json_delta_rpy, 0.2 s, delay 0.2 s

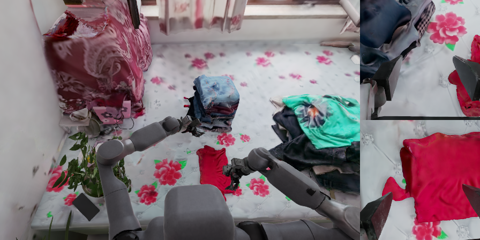R 307 -230 134, 2 33 -94, 100 -3 1, 88. L 649 -141 168, 35 -70 -62, -93 -32 -17, 63. Camera -53 47 1141, 63 -4 -78, -4 -100 1

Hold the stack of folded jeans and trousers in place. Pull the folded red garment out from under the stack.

{"right": {"position": {"x": -0.8, "y": 1.4, "z": 0.1}, "grip": 1.00}, "left": {"position": {"x": 0.0, "y": 0.1, "z": -0.1}, "rotation": {"roll": -0.1, "pitch": 0.3, "yaw": 0.1}, "grip": 1.00}}
